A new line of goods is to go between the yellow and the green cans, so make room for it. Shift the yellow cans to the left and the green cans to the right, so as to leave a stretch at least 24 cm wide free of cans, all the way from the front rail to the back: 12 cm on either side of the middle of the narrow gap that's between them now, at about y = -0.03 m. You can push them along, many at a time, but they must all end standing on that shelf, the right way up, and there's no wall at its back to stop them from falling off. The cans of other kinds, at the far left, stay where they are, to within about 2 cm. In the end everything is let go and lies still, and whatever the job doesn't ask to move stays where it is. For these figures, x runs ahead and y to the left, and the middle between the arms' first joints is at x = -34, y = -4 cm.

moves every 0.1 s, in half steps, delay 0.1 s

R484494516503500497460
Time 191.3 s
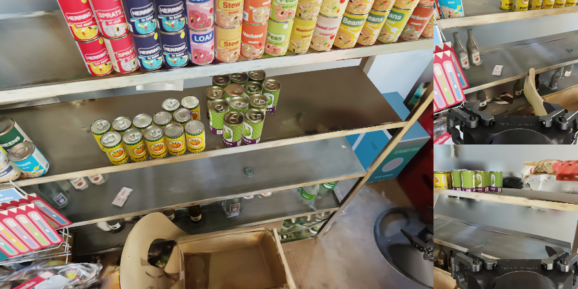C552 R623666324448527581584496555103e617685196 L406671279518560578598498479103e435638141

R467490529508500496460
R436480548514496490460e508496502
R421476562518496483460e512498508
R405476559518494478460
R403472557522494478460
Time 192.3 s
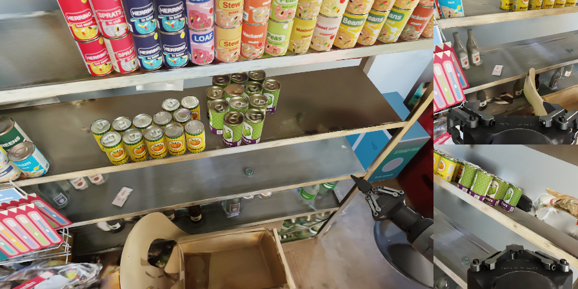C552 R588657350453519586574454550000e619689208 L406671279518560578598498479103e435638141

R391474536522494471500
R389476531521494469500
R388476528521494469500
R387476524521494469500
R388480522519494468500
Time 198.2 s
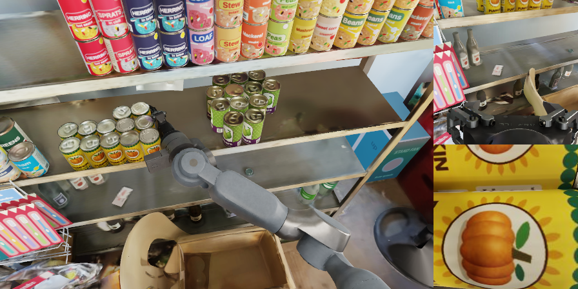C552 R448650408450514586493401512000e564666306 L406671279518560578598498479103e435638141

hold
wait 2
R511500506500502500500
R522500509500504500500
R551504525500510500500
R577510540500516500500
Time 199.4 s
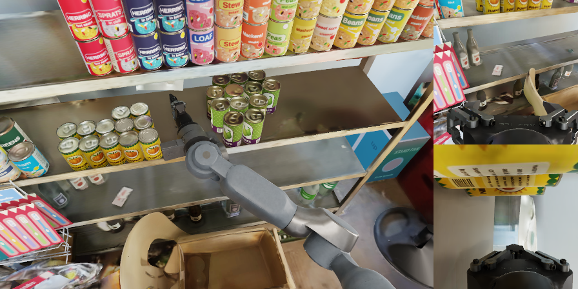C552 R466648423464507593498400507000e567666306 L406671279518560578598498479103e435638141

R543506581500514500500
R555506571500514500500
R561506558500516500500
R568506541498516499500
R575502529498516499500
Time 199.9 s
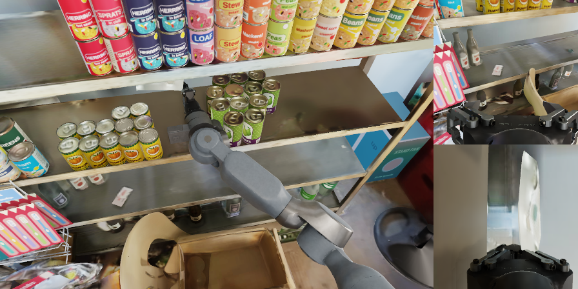C552 R474649436472506596499400506000e564663308 L406671279518560578598498479103e435638141

R581502522501516498500
R582504521500516500500
R584506519498516499500
R587506518498516499500
R589504517500516500500
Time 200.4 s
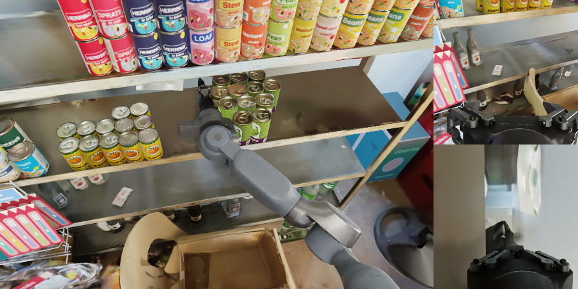C552 R489648439483507598499400506000e569664308 L406671279518560578598498479103e435638141

R590506515500514500500e527522488
R590506513500514500500e526526485
R592508514497514501500
R593508512498514499500
R595506512500514500500
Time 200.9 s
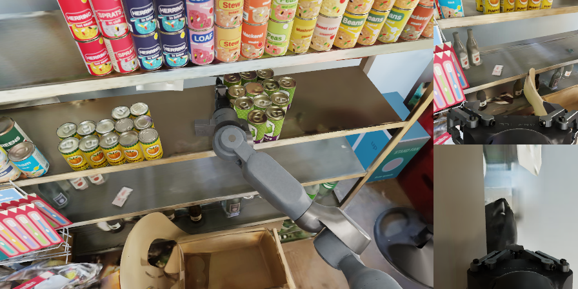C552 R504648439491506599500400506000e575668306 L406671279518560578598498479103e435638141

R591506511500512500500e523526480
R585506509498512499500e516528478
R571508509497510501500
R556504508500508500500
R544504508500506500500
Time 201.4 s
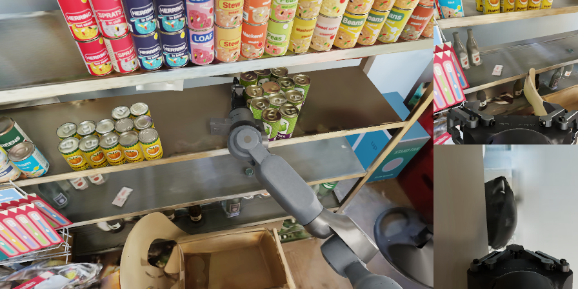C552 R518648440496506600500400506000e580672303 L406671279518560578598498479103e435638141

R537506508500506500500e502508494
R531506508e498508493
R527508509
R525508508
R525508508
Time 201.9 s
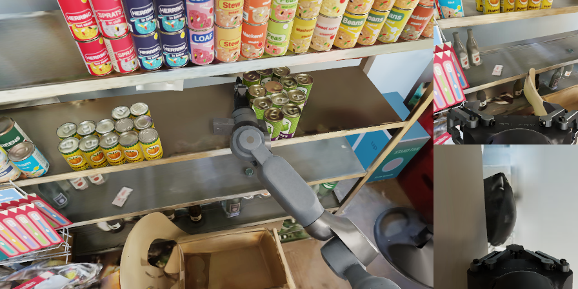C552 R520648440497506600501400506000e580673302 L406671279518560578598498479103e435638141

R525506508
R519506506
R510504503
hold
hold
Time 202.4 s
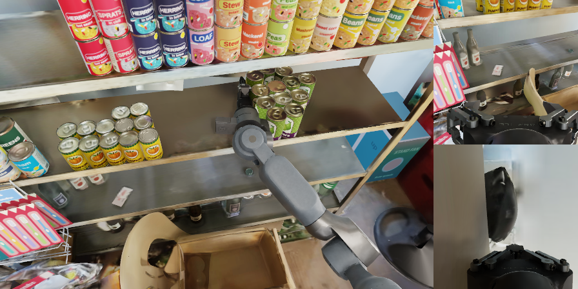C552 R523649441499506600500400506000e581673302 L406671279518560578598498479103e435638141

hold
R496496492
R492492487
R483492463498496499500
R473494441496492499500e499530472
R471496415494488500500e505542460
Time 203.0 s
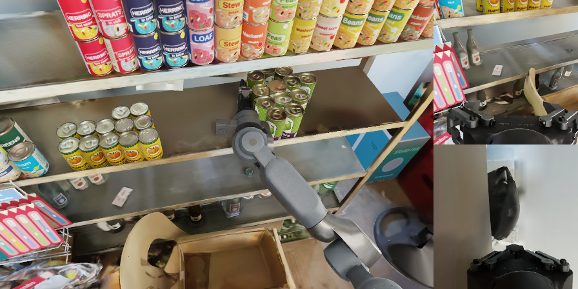C552 R523649435499509600499400509000e583676299 L406671279518560578598498479103e435638141

R469498397489486503500
R482476387496486501500
R488460382504486501500e526544447
R493464380504486501500e513552435
R498472379501486504500
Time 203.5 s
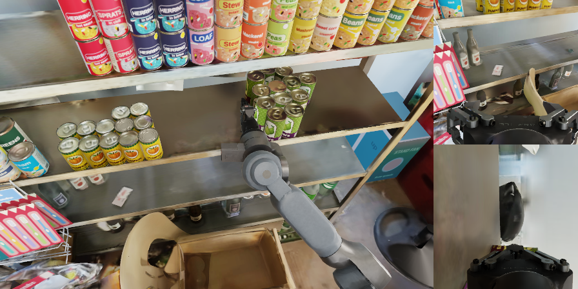C552 R522648411491515598498401515000e589685289 L406671279518560578598498479103e435638141

R507468382503488503525
R509470383504488501525e514540431
R506474380504488501540e500544422
R506476380501488503540
R509476389501490503540
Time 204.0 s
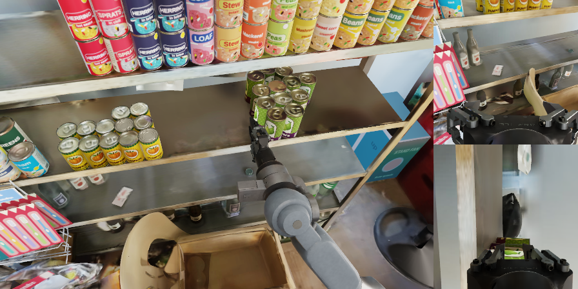C552 R526645383483515597497401515037e594694272 L406671279518560578598498479103e435638141

R508476398504490501540e509524434
R502484418504490501540e496524436
R500488437501494503531
R499490466501496503517
R490490484501496503506
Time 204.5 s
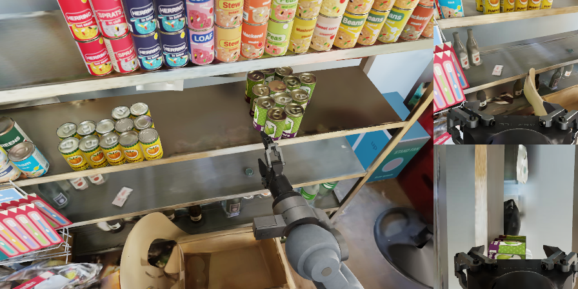C552 R529642363478514596497401514102e598699259 L406671279518560578598498479103e435638141

R494492494
R493492496
R491492495
R491492495
R493492496
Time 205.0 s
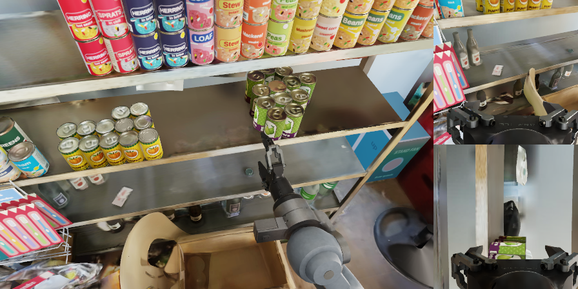C552 R529642363478514596497401514103e598699259 L406671279518560578598498479103e435638141

R496496499
R496498499
hold
hold
hold
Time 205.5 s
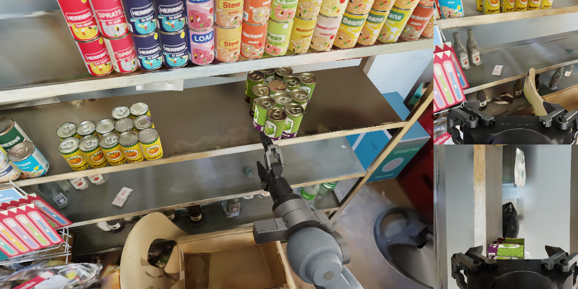C552 R529641362477514596497401513103e597699259 L406671279518560578598498479103e435638141

hold
hold
hold
hold
hold
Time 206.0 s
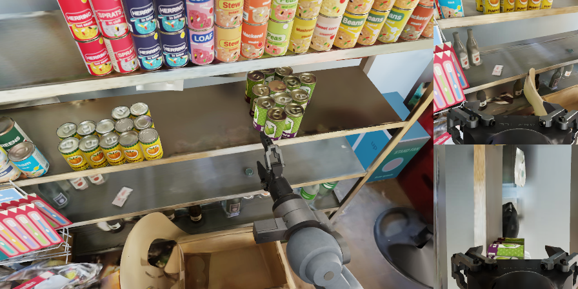C552 R529641362477514596497401513103e597699259 L406671279518560578598498479103e435638141

hold
hold
hold
hold
hold
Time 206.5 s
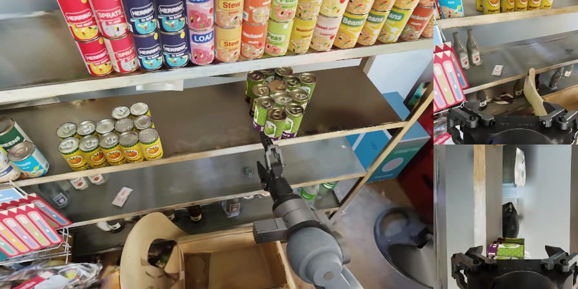C552 R529641362477514596497401513103e597699259 L406671279518560578598498479103e435638141

done
